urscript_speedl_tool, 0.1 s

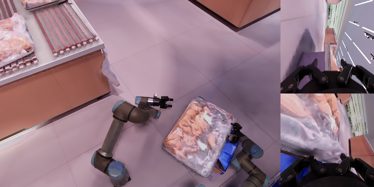R 669 1357 629, -13 57 81, 22 -78 59, 88. L 265 1392 884, 100 0 -9, 0 -100 6, 87. Camera 1600, -1 82 58, 100 1 0

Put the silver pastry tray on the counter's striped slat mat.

speedl(in_tool([0.057, 0.018, 0.057, 0.00, 0.00, 0.00]), a=5) # right
rq_move(0) # right
speedl(in_tool([0.000, 0.000, 0.000, 0.00, 0.00, 0.00]), a=5) # left
rq_move(1) # left
